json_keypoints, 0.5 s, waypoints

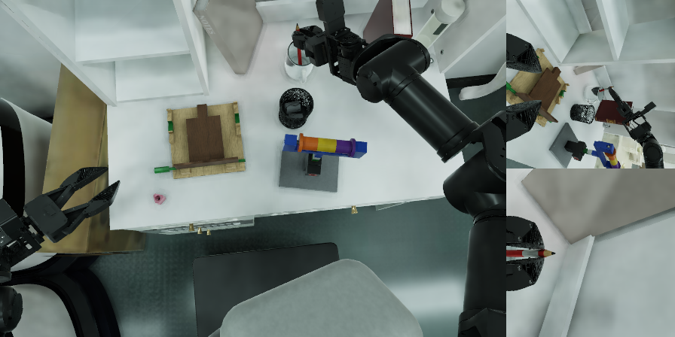R 728 -136 141, 71 28 -65, 37 -93 1, 10. L 370 332 238, 58 -73 -36, -77 -63 3, 36. Camera 201 41 1003, 20 -2 -98, -10 -99 0
{"right": {"points": [642.9, -169.0, 218.4, 722.5, -121.9, 140.4, 733.6, -150.1, 140.6]}, "left": {"points": [300.4, 419.4, 280.3, 348.6, 314.0, 238.4, 392.1, 349.5, 236.9]}}

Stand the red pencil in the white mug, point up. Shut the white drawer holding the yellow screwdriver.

{"right": {"points": [642.0, -168.5, 214.5, 723.2, -126.1, 136.4, 730.6, -144.7, 136.6]}, "left": {"points": [311.6, 429.6, 289.0, 354.7, 320.8, 250.3, 400.1, 353.6, 249.2]}}
